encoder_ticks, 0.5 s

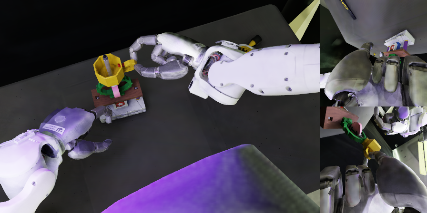R joints 104 -40 -43 92 -23 -35 23, 522 -42 222, 14 94 -30, -99 15 2, 7, tips -26 -88 194, -22 -101 192, -14 -76 99, 6 -79 90, 22 -88 79. L joints 63 -58 11 107 -98 13 -6, 421 70 141, -5 -42 -90, 95 -31 9, 39, tips -47 72 197, -43 120 198, -18 73 100, 1 74 93, 22 80 85. Camera 187 29 789, 35 -14 -93, -37 -93 0
3229,1591,1554,3098,1782,1646,2313,7,-26,-88,194,-22,-101,192,-14,-76,99,6,-79,90,22,-88,79,2759,1390,2176,3266,937,2200,1977,39,-47,72,197,-43,120,198,-18,73,100,1,74,93,22,80,85

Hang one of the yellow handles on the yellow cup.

3180,1581,1595,3079,1779,1651,2341,0,-26,-88,194,-22,-101,192,-14,-76,99,6,-79,90,22,-88,79,2759,1390,2176,3266,937,2200,1977,42,-47,73,197,-43,120,198,-18,73,100,1,74,93,22,80,85
